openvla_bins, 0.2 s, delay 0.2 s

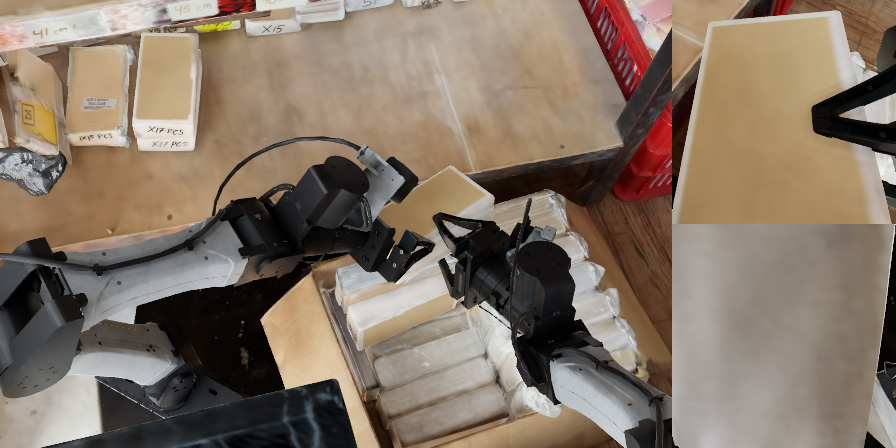R 144 15 1000, -56 -55 61, 6 71 70, 53. L 85 0 977, 73 -5 69, 58 58 -57, 98. Camera 1261, 0 -44 -90

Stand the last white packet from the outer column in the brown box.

127 131 127 119 134 126 83 116 115 124 131 121 122 255
